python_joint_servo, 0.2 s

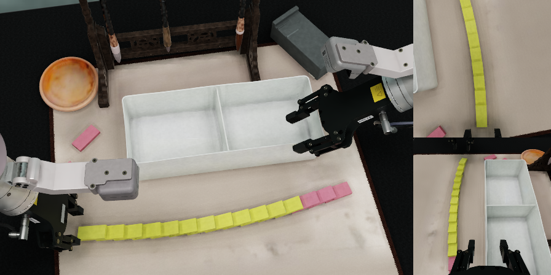R joints 59 42 -67 -60 32 0 70, 490 -141 113, 0 77 -64, 100 0 0, 41. L joints -68 49 86 -90 -7 28 -66, 411 192 59, -3 -26 -97, -99 12 0, 37. Camera 161 35 804, 44 -6 -90, -13 -99 0
right.servo_j([1.036, 0.733, -1.177, -1.054, 0.562, 0.001, 1.226])
right.gripper.move(0.041)
left.servo_j([-1.187, 0.859, 1.502, -1.567, -0.115, 0.495, -1.150])
left.gripper.move(0.037)

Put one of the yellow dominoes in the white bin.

right.servo_j([1.053, 0.733, -1.229, -1.038, 0.582, -0.021, 1.209])
right.gripper.move(0.040)
left.servo_j([-1.190, 0.841, 1.520, -1.547, -0.115, 0.480, -1.144])
left.gripper.move(0.036)
